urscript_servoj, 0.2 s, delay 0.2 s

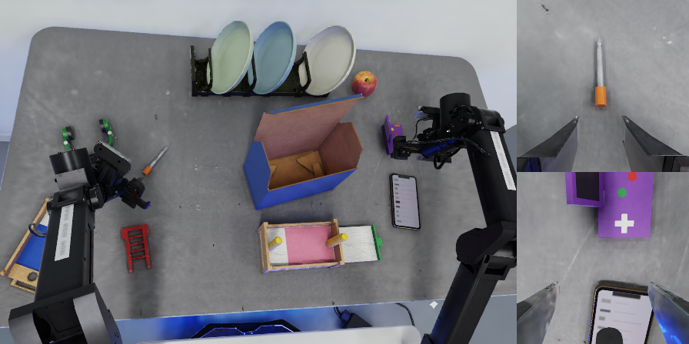R joints -7 138 132 -77 -5 -5, 496 -349 76, 13 6 -99, -2 -100 -6, 75. L joints 17 107 68 -24 30 45, 436 344 57, 52 -36 -77, -57 -82 -1, 35. Camera 145 206 860, 35 -18 -92, -5 -98 17
servoj([-0.1305, 2.4033, 2.3120, -1.3377, -0.0837, -0.0946]) # right
rq_move(42) # right
servoj([0.3021, 1.8662, 1.1945, -0.4107, 0.5158, 0.7869]) # left
rq_move(157) # left

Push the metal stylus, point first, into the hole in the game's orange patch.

servoj([-0.1483, 2.4774, 2.3653, -1.2258, -0.0492, -0.1395]) # right
rq_move(39) # right
rq_move(154) # left
